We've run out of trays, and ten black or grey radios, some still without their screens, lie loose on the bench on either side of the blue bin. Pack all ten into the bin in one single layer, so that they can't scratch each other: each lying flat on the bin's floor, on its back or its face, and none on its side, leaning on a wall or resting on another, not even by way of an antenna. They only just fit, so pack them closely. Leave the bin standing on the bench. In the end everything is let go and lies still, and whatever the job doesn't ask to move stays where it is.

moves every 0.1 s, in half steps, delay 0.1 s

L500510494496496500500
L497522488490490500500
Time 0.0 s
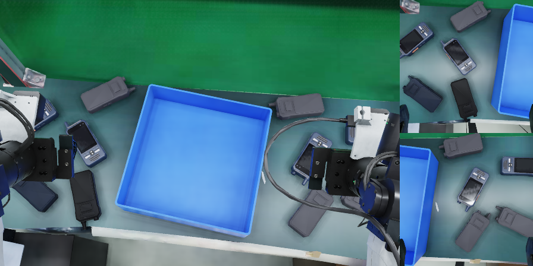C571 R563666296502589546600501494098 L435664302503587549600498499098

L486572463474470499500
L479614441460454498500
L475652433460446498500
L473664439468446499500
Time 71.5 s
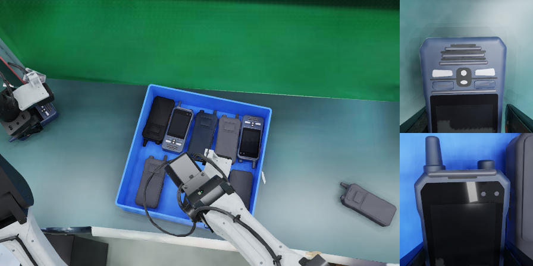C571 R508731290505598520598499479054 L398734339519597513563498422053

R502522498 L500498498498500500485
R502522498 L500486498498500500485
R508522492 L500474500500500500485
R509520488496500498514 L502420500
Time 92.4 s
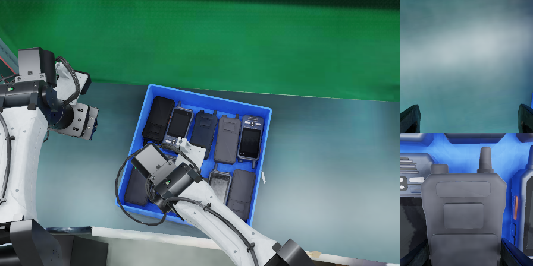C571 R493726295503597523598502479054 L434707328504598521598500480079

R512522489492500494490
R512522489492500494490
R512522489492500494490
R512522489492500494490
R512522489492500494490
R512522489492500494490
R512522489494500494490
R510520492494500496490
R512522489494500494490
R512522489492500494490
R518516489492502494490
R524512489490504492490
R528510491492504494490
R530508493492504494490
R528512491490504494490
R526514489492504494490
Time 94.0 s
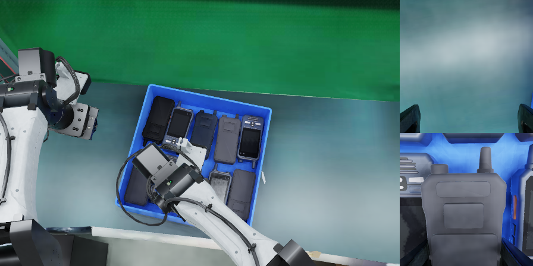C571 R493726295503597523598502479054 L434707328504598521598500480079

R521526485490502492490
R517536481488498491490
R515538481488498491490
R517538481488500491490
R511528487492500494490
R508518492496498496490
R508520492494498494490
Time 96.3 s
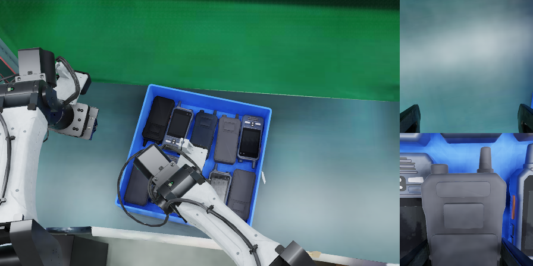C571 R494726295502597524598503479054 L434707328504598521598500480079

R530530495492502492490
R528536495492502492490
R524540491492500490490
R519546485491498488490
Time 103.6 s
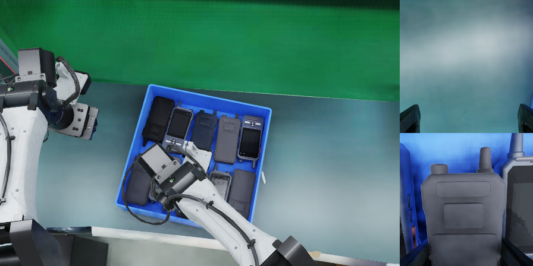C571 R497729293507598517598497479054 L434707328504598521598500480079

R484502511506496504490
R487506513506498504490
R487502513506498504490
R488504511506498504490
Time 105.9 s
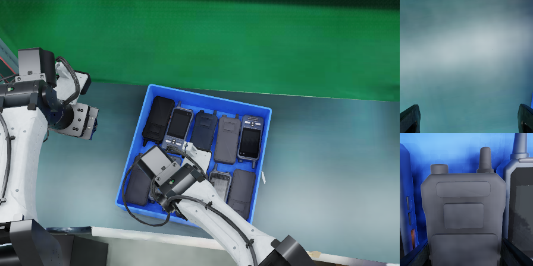C571 R497729293508598518598496479054 L434707328504598521598500480079

R477504517504498506490
R477510517504498506490
R479514515504498506490
R479518515504498506490
R481522515
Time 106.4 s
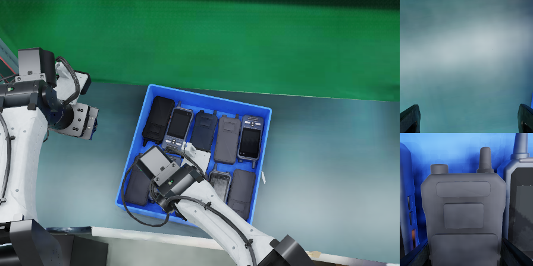C571 R496729293507598519598497480054 L434707328504598521598500480079

R483526513
R486528511
R494514504
R494508506
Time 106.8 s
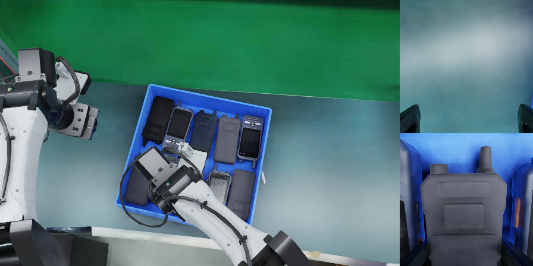C571 R495732294506598520598498480054 L434707328504598521598500480079

R494508506
R494508506
R494508506
R494508506
R494508504
R494508504
R494508504
R494508504
R494508504
R494508504
R494508504
R494508504
R494508504498500502505
R494508504
R492508504
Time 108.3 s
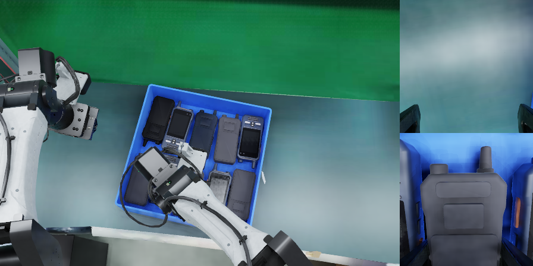C571 R495732294506598520598498480054 L434707328504598521598500480079

R492508504
R492508504
R492508504498500502514
R492508504
R490506504
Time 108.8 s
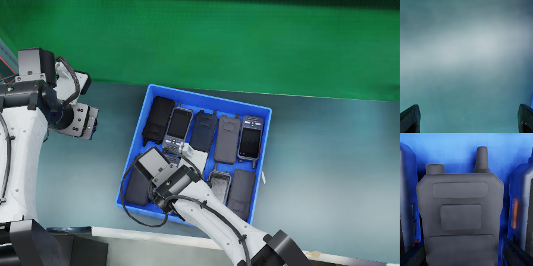C571 R496732294507598520598497480062 L434707328504598521598500480079

R486506505500500504496
R486506505
R488506505
R488502505
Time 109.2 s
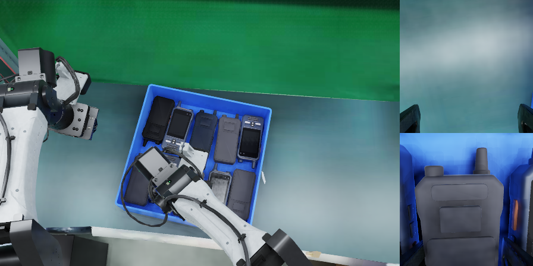C571 R496733294508598520598497480059 L434707328504598521598500480079

R488502505
R488502505
R488490505
R488476505
R498424506
R504370510500500506500
R543336522506500510500
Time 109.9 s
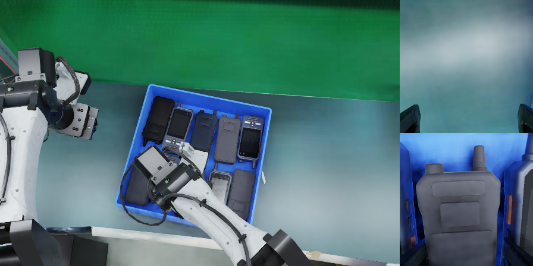C571 R498725292511598514598492480058 L434707328504598521598500480079

R582322536513500513500
R624354546517500519512
R648396543517498521512
R665434528513494517515
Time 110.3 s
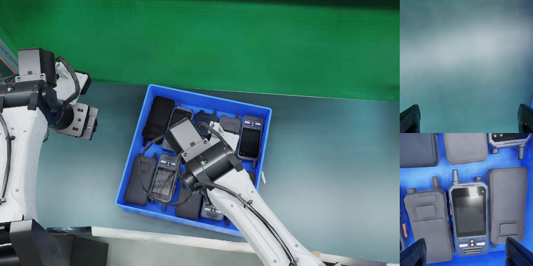C571 R517707299507598519596499472070 L434707328504598521598500480079

R669458514509490514509
R639472510506482508500
R609478513506478504500
R555488512504474498500
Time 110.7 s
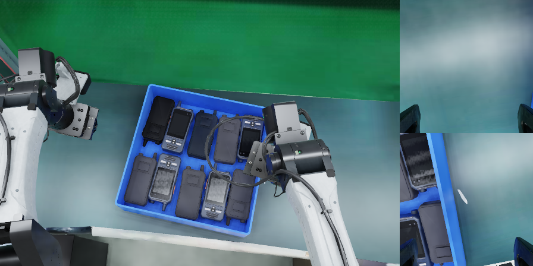C571 R546704302504598518595501469079 L434707328504598521598500480079

R518496509502474494500
R500496508502480496500
R498494506502486498500
R498490504504492500500
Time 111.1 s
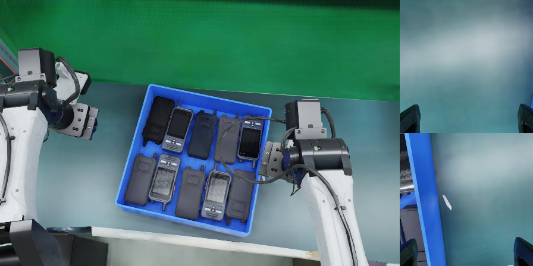C571 R548705302505598517597500476079 L434707328504598521598500480079

R498488504504494500500
R498488504506494500500
R498488504506496500500
R498488504504496500500
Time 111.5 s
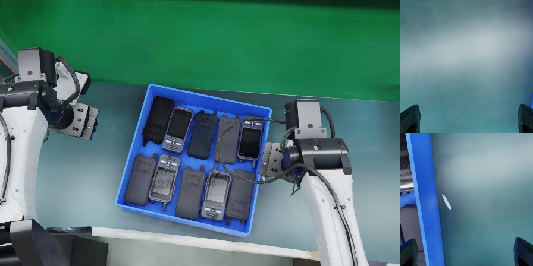C571 R548706302505598517597500477079 L434707328504598521598500480079

R498486504504496500500
R498486504506496500500
R498486504506496500500
R498484504506496500500
R498486504506496500500
R498484504506496500500
R498486504506496500500
R498484504506496500500
R498484504506496500500
R498486504506496500500
R498484504506496500500
R498484504506496500500
R498484504506496500500
R498486504506496500500
R498484504506496500500
R498486504506496500500
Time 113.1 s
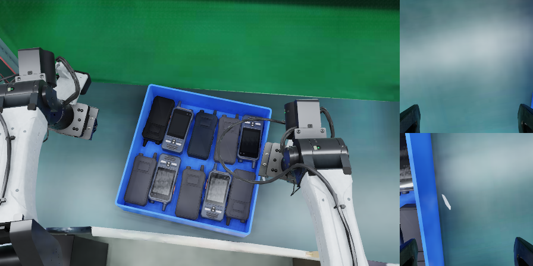C571 R548706302505598517597499477079 L434707328504598521598500480079

done
